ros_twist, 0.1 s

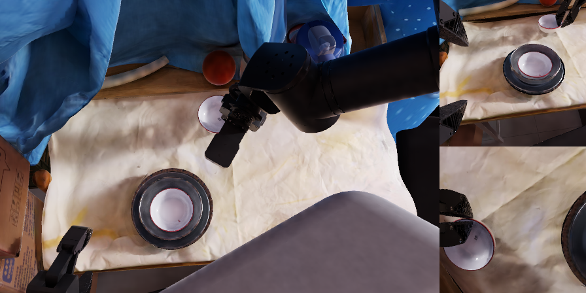R 457 -87 35, 18 7 -98, 67 72 18, 4. L 255 228 147, 54 -22 -81, -75 30 -59, 80. Camera 150 26 889, 29 -8 -95, -25 -97 0

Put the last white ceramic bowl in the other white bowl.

right_twist: {linear: {x: -0.113, y: 0.091, z: 0.151}, angular: {x: 0.09, y: 0.07, z: 0.32}}
right_gripper: {position: 0.000}
left_twist: {linear: {x: 0.000, y: 0.000, z: 0.000}, angular: {x: 0.00, y: 0.00, z: 0.00}}
left_gripper: {position: 0.080}
